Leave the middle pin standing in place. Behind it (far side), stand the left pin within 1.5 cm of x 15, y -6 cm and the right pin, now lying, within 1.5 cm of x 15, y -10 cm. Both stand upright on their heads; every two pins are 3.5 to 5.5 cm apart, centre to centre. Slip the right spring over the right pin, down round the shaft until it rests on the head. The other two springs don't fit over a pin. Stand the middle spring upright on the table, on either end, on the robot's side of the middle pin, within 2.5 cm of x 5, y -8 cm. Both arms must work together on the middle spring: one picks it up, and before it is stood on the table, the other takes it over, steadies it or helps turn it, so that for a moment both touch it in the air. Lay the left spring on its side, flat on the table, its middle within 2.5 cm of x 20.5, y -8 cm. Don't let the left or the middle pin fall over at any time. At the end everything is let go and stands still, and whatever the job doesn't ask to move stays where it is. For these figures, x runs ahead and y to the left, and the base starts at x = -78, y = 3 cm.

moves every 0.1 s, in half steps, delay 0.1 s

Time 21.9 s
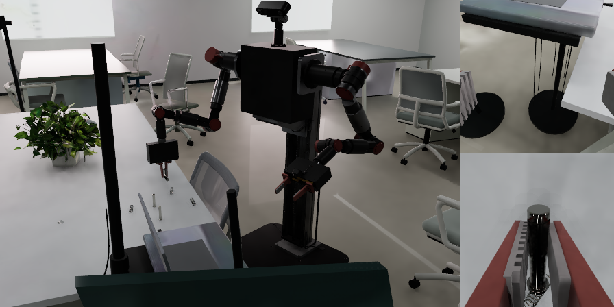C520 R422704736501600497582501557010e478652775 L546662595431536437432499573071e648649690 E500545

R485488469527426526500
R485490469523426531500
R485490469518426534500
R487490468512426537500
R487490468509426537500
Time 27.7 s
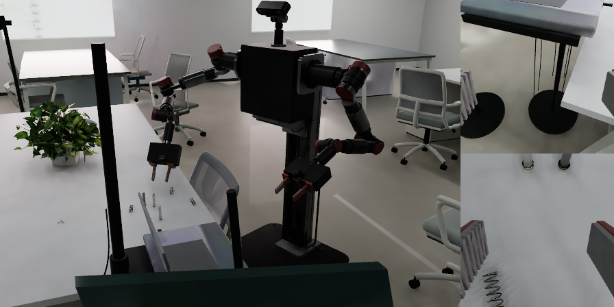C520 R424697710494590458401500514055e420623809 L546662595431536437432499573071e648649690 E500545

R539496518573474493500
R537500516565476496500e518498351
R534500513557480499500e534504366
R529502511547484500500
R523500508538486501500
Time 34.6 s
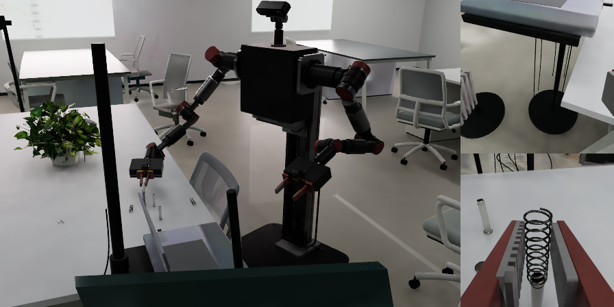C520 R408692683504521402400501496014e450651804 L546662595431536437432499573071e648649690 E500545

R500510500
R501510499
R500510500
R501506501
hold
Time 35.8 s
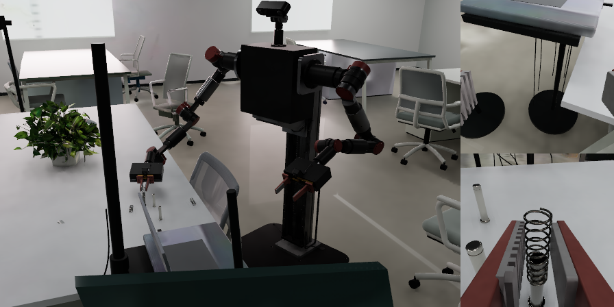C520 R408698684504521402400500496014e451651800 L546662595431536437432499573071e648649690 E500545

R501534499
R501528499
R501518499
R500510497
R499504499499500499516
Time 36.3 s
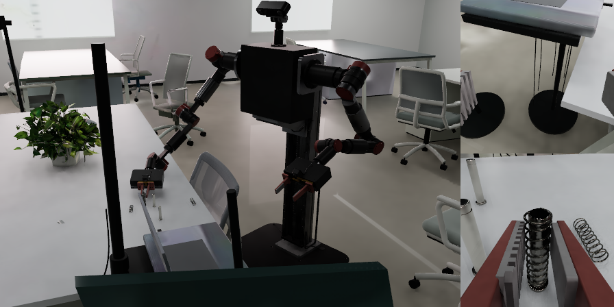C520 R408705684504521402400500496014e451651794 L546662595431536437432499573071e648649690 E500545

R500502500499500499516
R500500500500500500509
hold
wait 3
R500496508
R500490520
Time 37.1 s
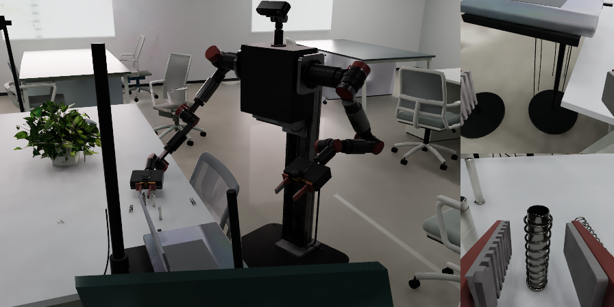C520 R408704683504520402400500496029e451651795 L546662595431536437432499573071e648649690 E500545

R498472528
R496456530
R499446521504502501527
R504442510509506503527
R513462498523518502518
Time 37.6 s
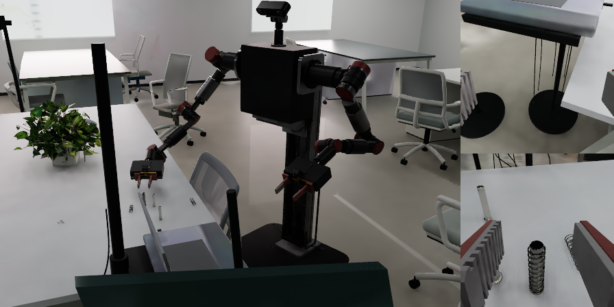C520 R408691688499525403400502501053e449650810 L546662595431536437432499573071e648649690 E500545

R515488493533524501506
R513492495521516504500
R520498491517508502500e476486508
R524500484520510497500e487494490
R503494489517514502500
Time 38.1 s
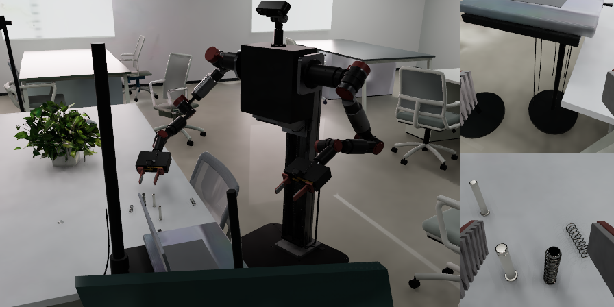C520 R414691686489544411401504515056e446648817 L546662595431536437432499573071e648649690 E500545

R517492480523514502500
R514494483525520499500
R524496454534518496500
R547502425542512491500
R556494410534502494500
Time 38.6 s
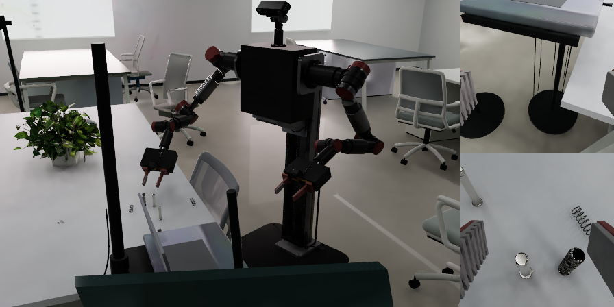C520 R422689673480570431404501529056e449648796 L546662595431536437432499573071e648649690 E500545

R552496414527494495500
R542500427520494494500
R535496437515494495500
R525512460511496497500
R515522476507498498500e519492466
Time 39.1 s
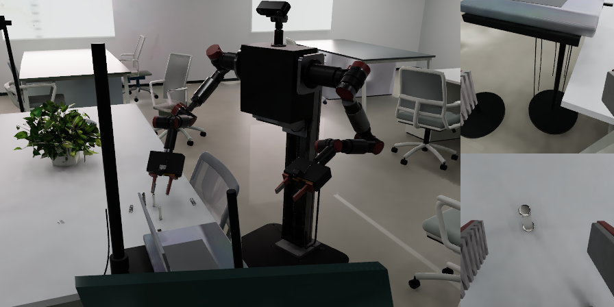C520 R431690658485580441403501526056e450643772 L546662595431536436432499573071e648649690 E500545

R507524490e517500483
R503518497
R500510500
hold
hold
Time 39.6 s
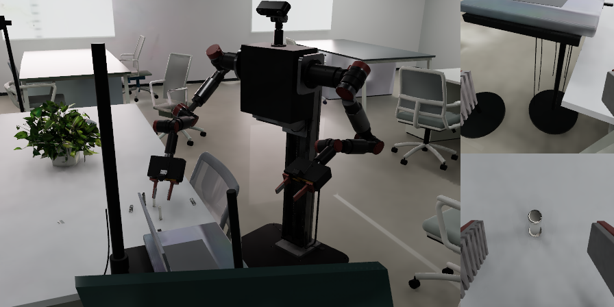C520 R431694657485581444403500526056e452642767 L546662595432536436432499573071e649649690 E500545

hold
R498508493500500500472
R498518487500500500472
R497526483500500500481
R495532479500500500493
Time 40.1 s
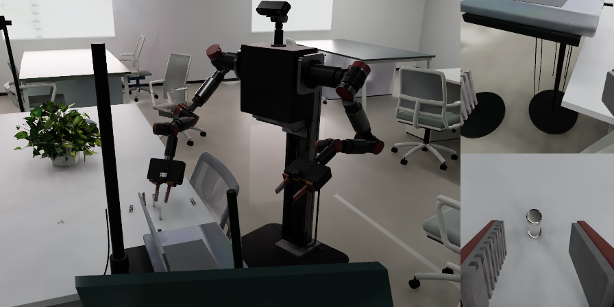C520 R430699655485582444403500526031e453642765 L546662595432536436432499573071e649649690 E500545

R498530479
R500526480
R498520484
R497514489
R498506493500500500478
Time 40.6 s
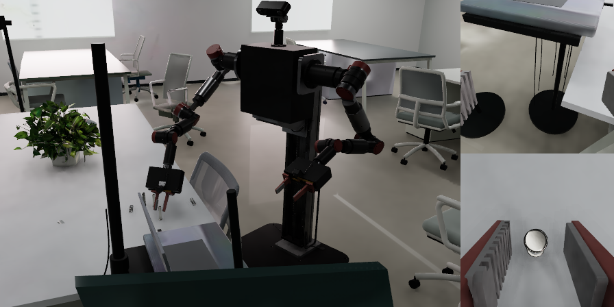C520 R430705651485582444403500526029e455640762 L546662595432536436432499573071e649649690 E500545

R500502497500500500479
R500500500499500499488
hold
hold
hold
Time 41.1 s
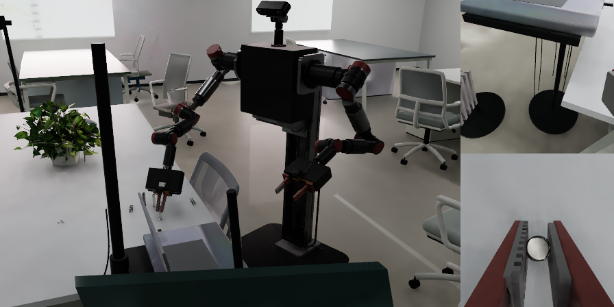C520 R430705650486581444403500525010e454640762 L546662595432536436432499573071e649649690 E500545

hold
R500490500
R499478501
R483482517
R468492536
R454500553
R446500559
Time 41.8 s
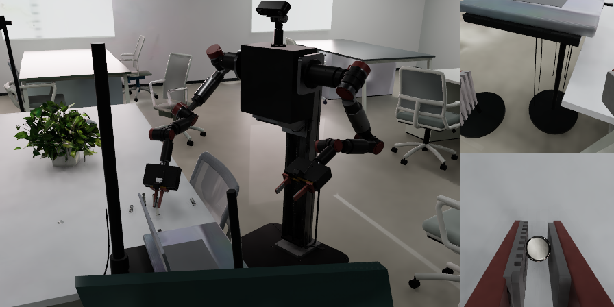C520 R423702659486581444403500525010e450641768 L546662595432536436432499573071e649649690 E500545

R445502560
R447502560
R457504550
R467506537
R482512519
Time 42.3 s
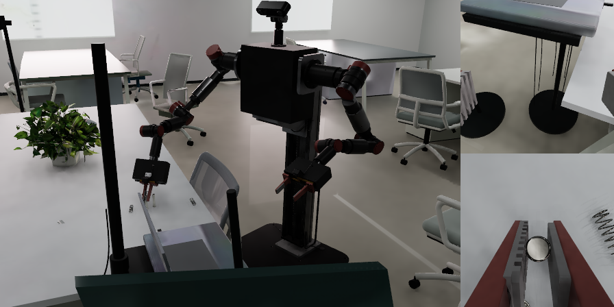C520 R411702671485581444403500526010e446644778 L546662595432536436432499573071e649649690 E500545

R494518506
R500514500
R500508500
R500504500499500501515
R500502500499500501515
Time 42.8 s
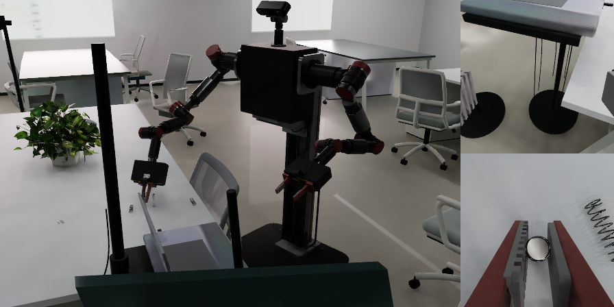C520 R411705671485581443403500526016e445644779 L546662595432536436432499573071e649649690 E500545

R500502500500500500509
hold
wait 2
R500488500
R500476500
R504456501503498500531
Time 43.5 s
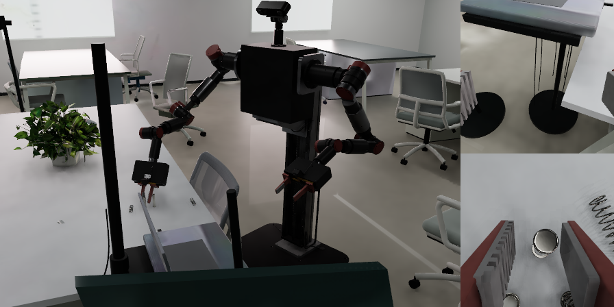C520 R412703671486581443403501525025e445644779 L546662595432536436432499573071e649649690 E500545

R510442504504496499531
R530458509511488497521
R550484520520482497509
R575494528530472498500
R595500534537464496500
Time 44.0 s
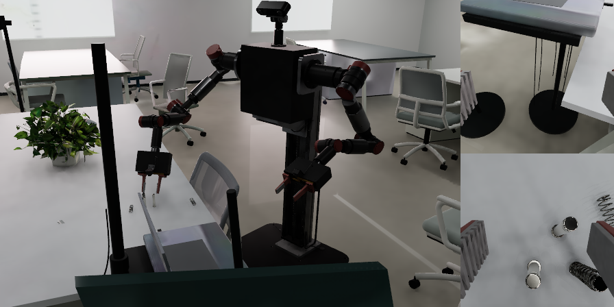C520 R422695676494590456401500512055e443641775 L546662595431536436432499573071e649649690 E500545

R608502538541460498500
R614504540542458502500
R604508536540462505500
R590508531535468506500e546490441
R573506525528474508500e549494452
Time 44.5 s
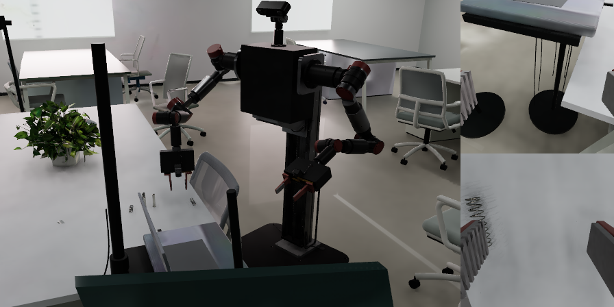C520 R449696686502600491403500476055e447636762 L546662595431536436432499573071e649649690 E500545

R564506520521478507500
R544516515514484505500
R527526509510490504500
R513526504504494501500
R504522499
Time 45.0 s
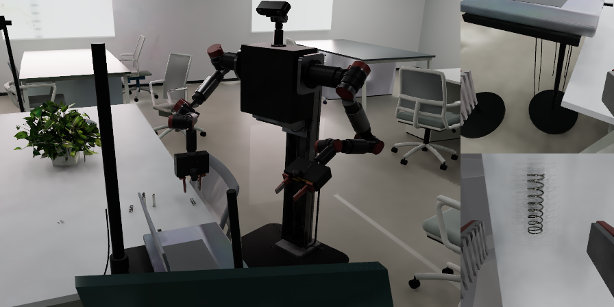C520 R460700689499600503407500464055e455635755 L546662595431536436432499573071e649649690 E500545

R500512500
hold
hold
hold
R500510503500502500475
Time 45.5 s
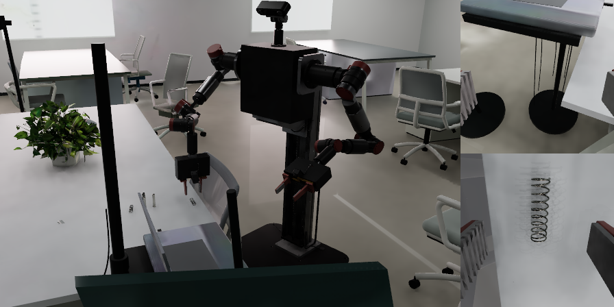C520 R460702689499600503407500464051e456636756 L546662595431536436432499573071e649649690 E500545

R497520506500502500475
R495532511500502500484
R492542514500502500495
R495538511
R497528506
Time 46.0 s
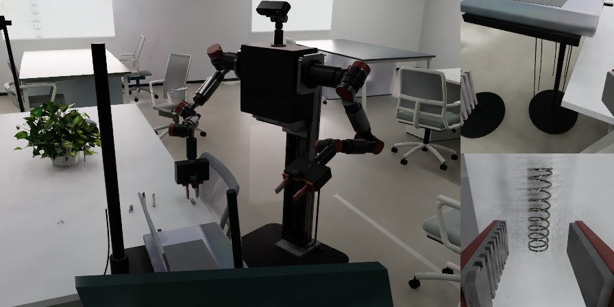C520 R459710691499600503406500465032e456638758 L546662595431536436432499573071e649649690 E500545

R499520501
R500516500
R500510500500502500477
R500504500500502500477
R500500500500500500486
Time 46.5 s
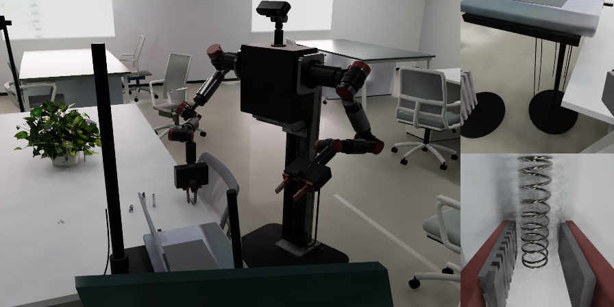C520 R458714692499600503406500466014e457639758 L546662595431536436432499573071e649649690 E500545

R500500500500500500495
R500500500500500500495
R500500500500500500495
R500488500500500500504 L490500507500502500486
R500474500 L482502516501506499486
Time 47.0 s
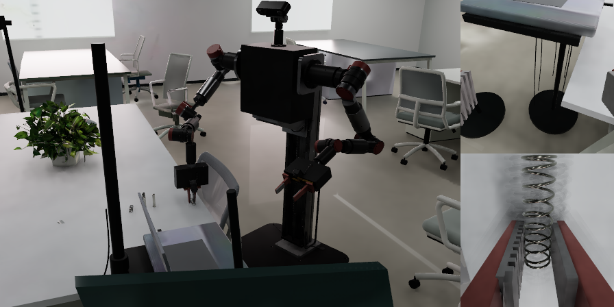C520 R458713692499600504406500466014e456639760 L546662595431536437432498573064e648650690 E500545

R497458500496502499500 L460504533503512497493
R494448497490506496500 L443508548504516496500
R483458500474518492500 L419508564503520494500
R475470500459528488500 L404508577503524494500
R463474506442538488500 L398508582504528493500e455526457
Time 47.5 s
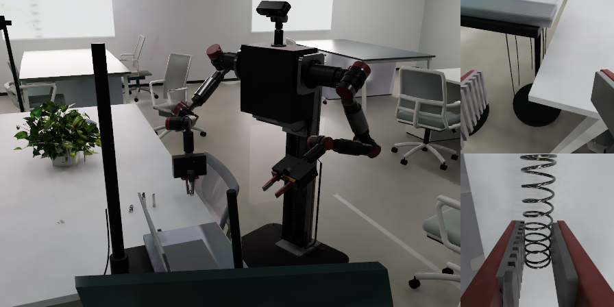C520 R454701691503597478402499481014e455645777 L526665613423542452447499585058e640654684 E500545

R459468505432544490500 L397510584504528493500e448526450
R456466511429546496500 L395508582504528493500
R455464509425546503500e581542673 L395508582503528491500
R458470506427534507500e586522655 L395506582501528493500
R459474502429524510500 L395506585501528493500
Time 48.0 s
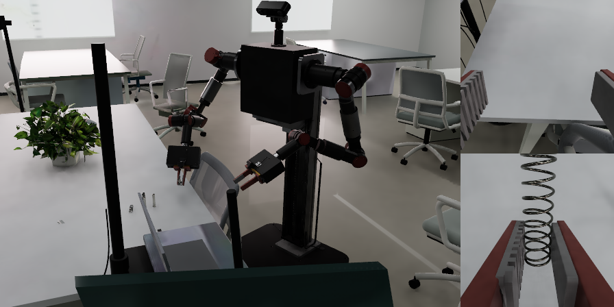C520 R443691691485560422402500519014e458654812 L499668635417550475471499596058e623658674 E500545

R472484492438498507500 L395508585503528491500
R482498496465490505500 L439502546501516496500
R507486479473484502500 L439502547500516497500
R483496492473484505500 L457504536500512497500
R442510505470482505500e332404472 L440498548500516497500
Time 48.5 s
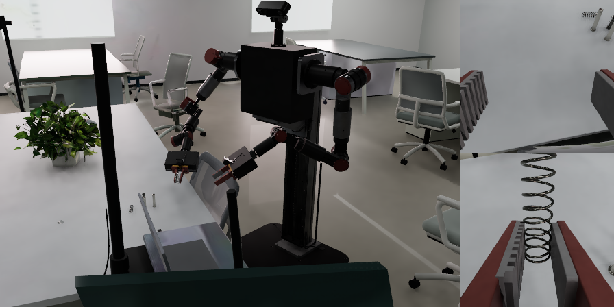C520 R444689687494532405400502507014e450648825 L482669649416553489486499599058e607659669 E500545

R449510504480484503500e409442476 L455504535498512496500
R477504489468460505500e453476457 L441504546500516494500
R484508488465450502500e475494442 L411508572500524492500
R498518490469444501500e489508422 L394504584500528492500
R514526497480452500500e502514429 L401504580498528493500
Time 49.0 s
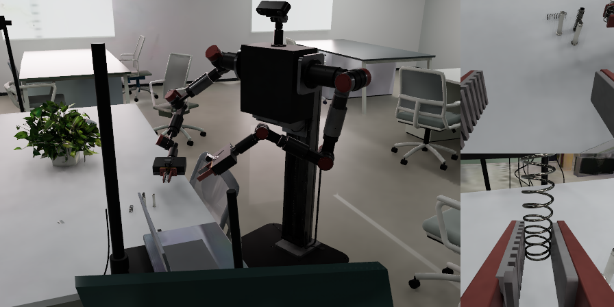C520 R433689685512508401401502488014e434640818 L463673665420560504504499600058e589655665 E500545

R508514497492476500500 L405504575500526494500
R504500496496492499500 L421504565500520494500e417458509
L432500554499518496500e428458514
Re520514505 L450504541500514497500
Re524518507 L464504529500508497500
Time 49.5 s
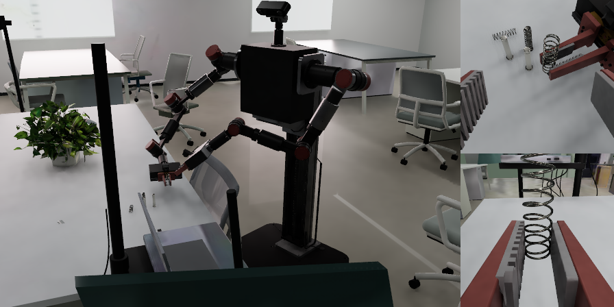C520 R434690685523504403403501477014e434642810 L444674681425564518523500597058e570646665 E500545

L483512514
L494516503
R496498499 L499512499
Re514510503
Re513510504
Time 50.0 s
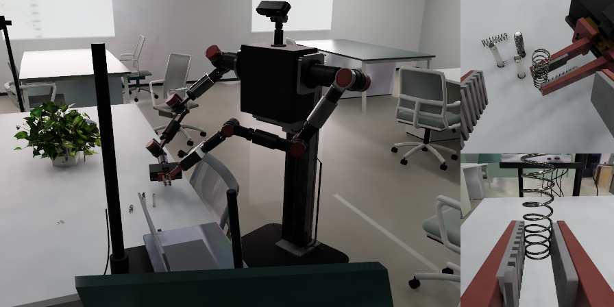C520 R434690685523504403403500477014e437643811 L441676683426564519525500597058e566643665 E500545

hold
hold
hold
hold
hold
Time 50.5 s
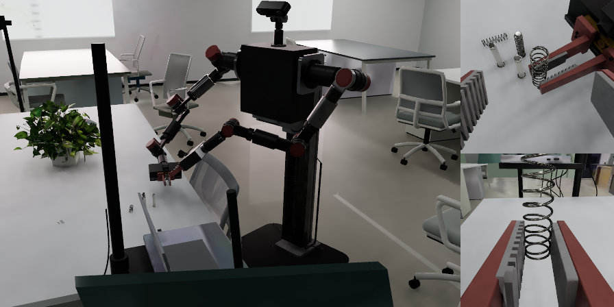C520 R434690685523504403403500477014e438644811 L441676683426564519525500597058e566643665 E500545

hold
hold
L492506503500502500473
L483512506500502500473
L475518506500500500482
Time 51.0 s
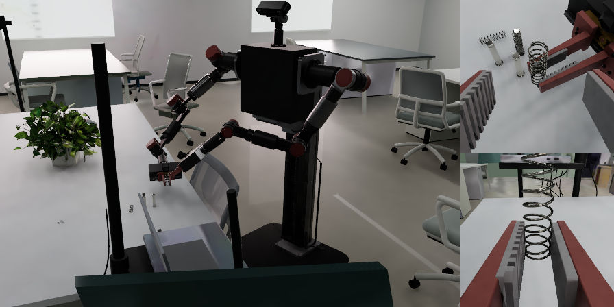C520 R434690685523504403403500477014e438644811 L440679684426564520526500597037e565642665 E500545

L466522509500500500494
L470520508
L476514505
L483512503
L486508503e490490487
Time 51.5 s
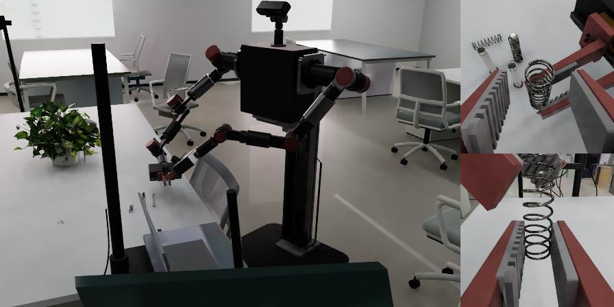C520 R434690685523504403403500477014e438644811 L433684685426564520525499597033e560638666 E500545

L493504502499500501476e494494486
L497500500499500501476
L500502500500500500485
hold
hold
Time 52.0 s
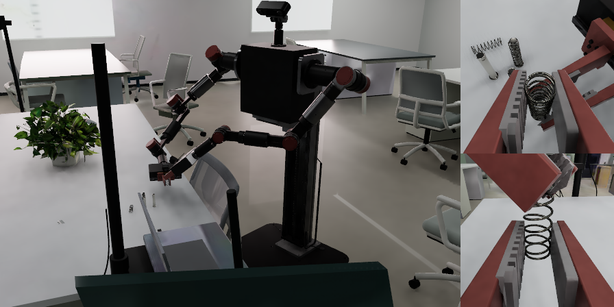C520 R434690685523504403403501477014e438644811 L432684685426564520525500597013e558637665 E500545

hold
R501500501500500500521 L500500500500498500506
R501500501500500500521
R497500511500500500513
R495498520e514508520
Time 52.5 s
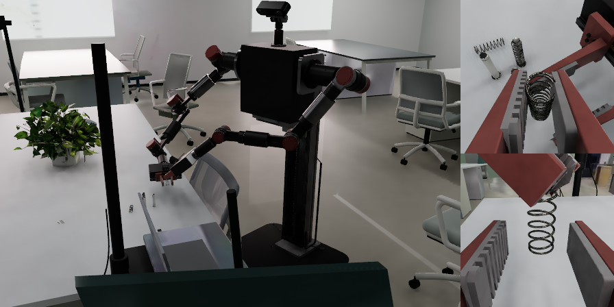C520 R434691686523504403403501477034e438644813 L432684685425564519525500597013e558637665 E500545

R489494545e516504544 L500512500
R487492568 L500524500
R480492581 L501548499
R479490585 L503568500e497498494
R483490572 L503570500
